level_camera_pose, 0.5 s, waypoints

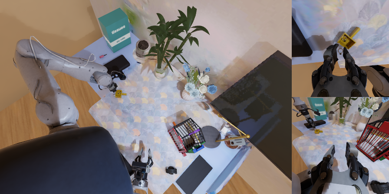R 1 847 15, 16 9 98, 99 -5 -16, 34. L -228 956 431, 12 99 8, 55 0 -83, 14. Camera 1020, 0 93 36, 100 0 0
R500712254516509598599495484034 L443739358512599508555500417014

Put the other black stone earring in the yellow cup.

L447740354512599507547500412000
